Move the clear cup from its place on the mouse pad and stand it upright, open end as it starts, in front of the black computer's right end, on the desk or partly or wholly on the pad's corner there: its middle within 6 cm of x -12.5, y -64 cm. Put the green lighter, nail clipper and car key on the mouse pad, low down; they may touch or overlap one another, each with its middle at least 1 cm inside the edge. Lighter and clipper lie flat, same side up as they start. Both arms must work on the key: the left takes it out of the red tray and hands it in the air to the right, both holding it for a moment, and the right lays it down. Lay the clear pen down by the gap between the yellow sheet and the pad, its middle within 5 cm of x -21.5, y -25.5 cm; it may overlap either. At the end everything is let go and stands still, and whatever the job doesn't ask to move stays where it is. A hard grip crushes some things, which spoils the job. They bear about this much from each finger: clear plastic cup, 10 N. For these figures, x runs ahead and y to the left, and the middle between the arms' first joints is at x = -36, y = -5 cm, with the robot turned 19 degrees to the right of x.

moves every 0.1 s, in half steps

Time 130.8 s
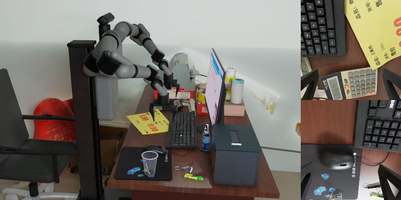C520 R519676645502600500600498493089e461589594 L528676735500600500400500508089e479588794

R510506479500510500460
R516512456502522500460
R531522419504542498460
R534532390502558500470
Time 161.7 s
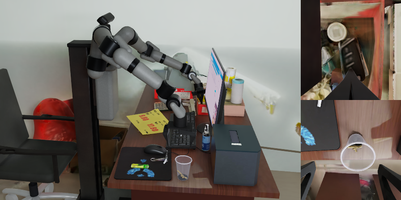C520 R535674576500600500599500485089e464575601 L584702767519593468402521502000e494615785

L502502502496506498500
L502502502498508498500
L502502504498508500500
L502502502498508500500
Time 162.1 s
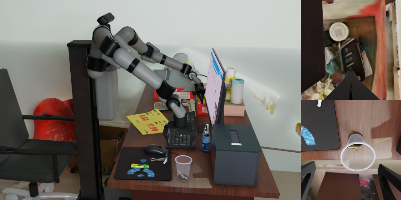C520 R535674576500600500599500485089e464575601 L585702767519592466403523506000e495617784

L502502502500508500500
L502502502500508502500
L504502502500508502500
L504502504502508502500
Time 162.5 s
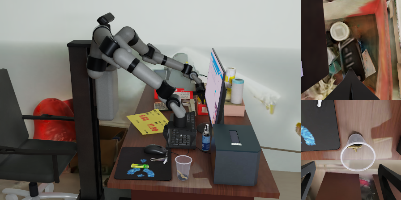C520 R535674576500600500599500485089e464575601 L586702768518592464403523511000e496618782

L504502504504508502500
L506500503504508504500
L508500501504506504500
L508500501504506504500
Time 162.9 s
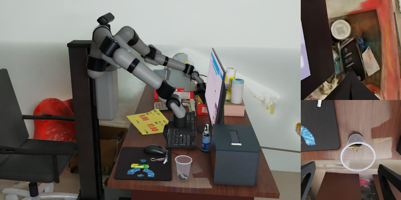C520 R535674576500600500599500485089e464575601 L588702768516593466404522516000e499619779

L506496501
L502494500
L502490500
L502486500
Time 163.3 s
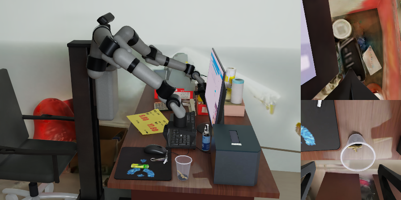C520 R535674576500600500599500485089e464575601 L588702768514593466404521517000e500620778

L500482500
L500478498
L501470506
L499464508
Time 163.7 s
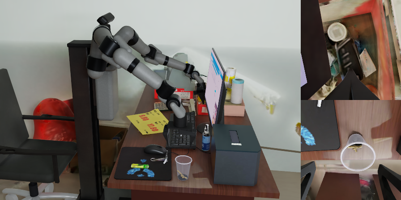C520 R535674576500600500599500485089e464575601 L586701767512593466404520518000e499618780

L499454516514496499500
L502444524526492498500
L512442519530492495500
L518448518530492495500
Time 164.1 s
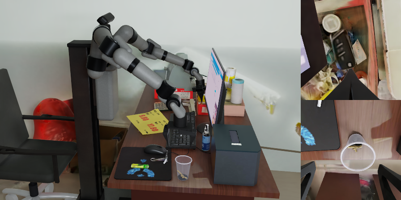C520 R535674576500600500599500485089e464575601 L584696771512598482402515517000e495611784

L515466509518496496500
L510478501
L510482501
L508482501
L508482501
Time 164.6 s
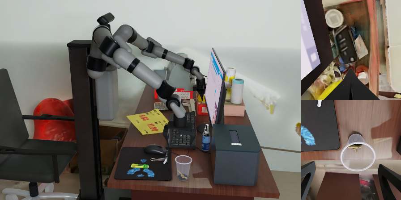C520 R535674576500600500599500485089e464575601 L585694771512598487402514517000e495609784

L508484503
L508486499
L506490497
L504494498
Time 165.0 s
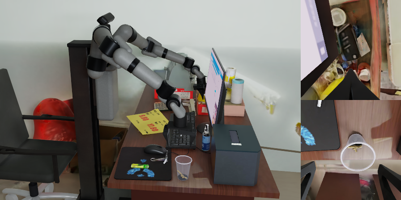C520 R535674576500600500599500485089e464575601 L585693771513598488403515517000e496608784

hold
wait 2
L502508500496502500540
L506514497492506501540
L504520498488510503538
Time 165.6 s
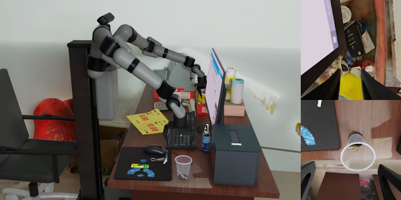C520 R535674576500600500599500485089e464575601 L588692772514598484403517518035e496609784

L495530490486512505518
L493538489488510505505
L495540488492508503500
L497540486496506502500
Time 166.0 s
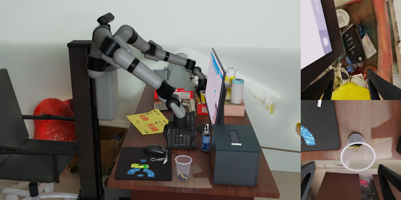C520 R535674576500600500599500485089e464575601 L588696772512597478404517521045e499613781

L495540486
L497534488
L495530490
L497526490
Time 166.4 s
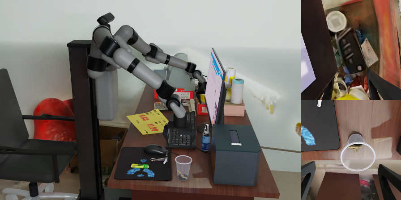C520 R535675576500600500599500485089e464575601 L588701770511597478404516522045e501617778

L497524492
L497518494
L495512494
L498508496
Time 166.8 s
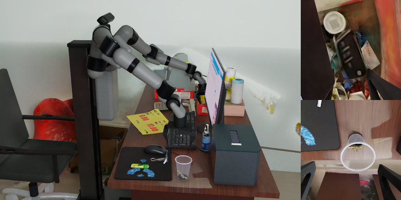C520 R535675576500600500599500485089e464575601 L588703769510597477404516522045e501618776

L498508496
L498508496
L498508498
L496506498
L498504500
